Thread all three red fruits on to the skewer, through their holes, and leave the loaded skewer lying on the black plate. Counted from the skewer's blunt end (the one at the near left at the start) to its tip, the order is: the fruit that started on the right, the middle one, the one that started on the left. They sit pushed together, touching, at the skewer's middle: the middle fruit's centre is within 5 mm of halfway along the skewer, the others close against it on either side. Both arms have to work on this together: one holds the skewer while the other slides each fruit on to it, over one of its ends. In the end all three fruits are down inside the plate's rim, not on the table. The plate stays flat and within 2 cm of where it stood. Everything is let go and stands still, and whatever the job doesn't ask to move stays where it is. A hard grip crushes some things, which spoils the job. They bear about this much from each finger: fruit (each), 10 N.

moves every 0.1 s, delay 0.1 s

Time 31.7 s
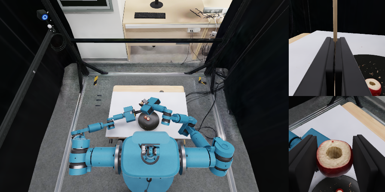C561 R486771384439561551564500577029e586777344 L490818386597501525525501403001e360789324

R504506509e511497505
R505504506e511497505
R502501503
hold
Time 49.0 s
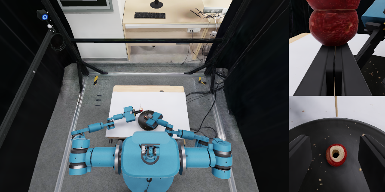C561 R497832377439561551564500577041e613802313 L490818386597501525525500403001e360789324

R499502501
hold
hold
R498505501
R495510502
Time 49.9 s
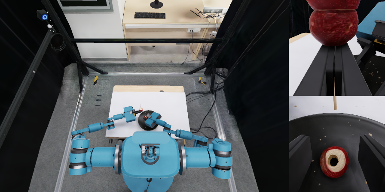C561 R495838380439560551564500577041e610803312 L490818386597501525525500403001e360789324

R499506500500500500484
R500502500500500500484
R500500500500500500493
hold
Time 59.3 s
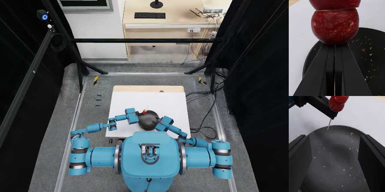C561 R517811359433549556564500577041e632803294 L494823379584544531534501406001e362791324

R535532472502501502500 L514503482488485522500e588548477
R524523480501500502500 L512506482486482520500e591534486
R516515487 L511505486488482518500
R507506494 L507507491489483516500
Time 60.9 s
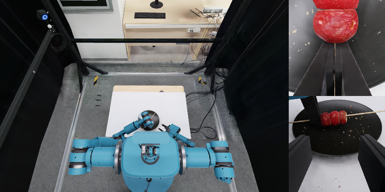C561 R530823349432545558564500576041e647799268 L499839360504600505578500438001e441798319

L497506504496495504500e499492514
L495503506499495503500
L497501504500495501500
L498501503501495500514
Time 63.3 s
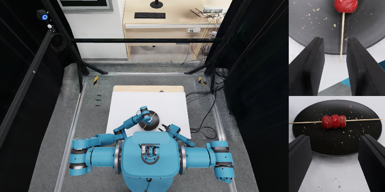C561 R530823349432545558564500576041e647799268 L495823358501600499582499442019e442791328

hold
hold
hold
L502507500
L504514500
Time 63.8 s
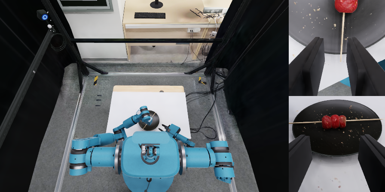C561 R530823349432545558564500576041e647799268 L495823359501600499582498442019e441791330

L506528500500502501493
L508539499501504502493e490506498
L505534499501502502494e492505498
L502525501
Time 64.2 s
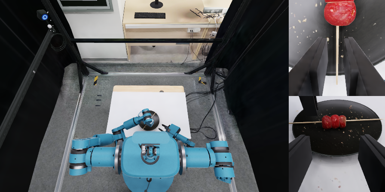C561 R530823349432545558564500576041e647799268 L498835359500600500580500440013e439793329

L502515503
L502509503
L503504504
L503501504
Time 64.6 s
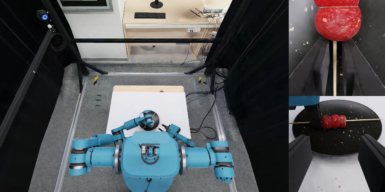C561 R530823349432545558564500576041e647799268 L499841360499600500580501440011e438794328

L502500503
hold
hold
hold
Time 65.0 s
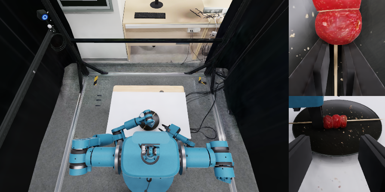C561 R530823349432545558564500576041e647799268 L500841361499600500580501440011e439793329

L499496499500501500505
L498492497500501500505
L496482497500500500506
L495474497499500499500
L495468498
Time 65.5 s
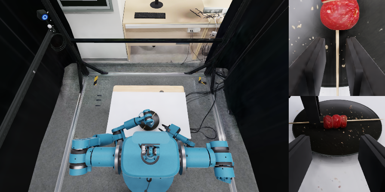C561 R530823349432545558564500576041e647799268 L498836360499600500579501439018e439792329

L494465499499500498500
L497473500
L498483500
L499493500
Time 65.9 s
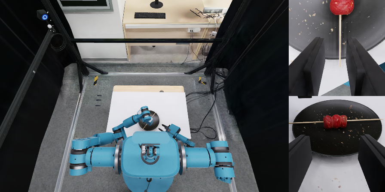C561 R530823349432545558564500576041e647799268 L496824359501600499579498439019e441790331

Le497498505
Le496498504
hold
hold
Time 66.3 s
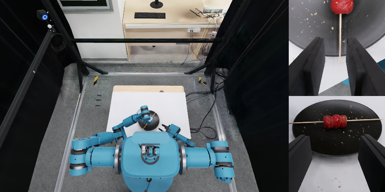C561 R530823349432545558564500576041e647799268 L496822359501600499579498439019e440789333

hold
hold
hold
hold
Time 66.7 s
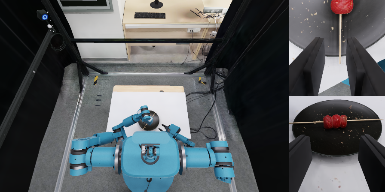C561 R530823349432545558564500576041e647799268 L496822359501600499579498439019e440789333

hold
hold
hold
hold
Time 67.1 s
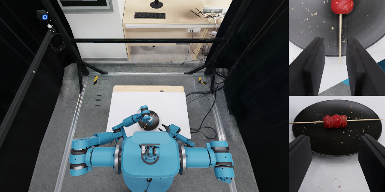C561 R530823349432545558564500576041e647799268 L496822359501600499579498439019e440789333

hold
hold
hold
hold
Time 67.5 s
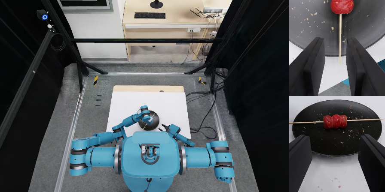C561 R530823349432545558564500576041e647799268 L496822359501600499579498439019e440789333

done
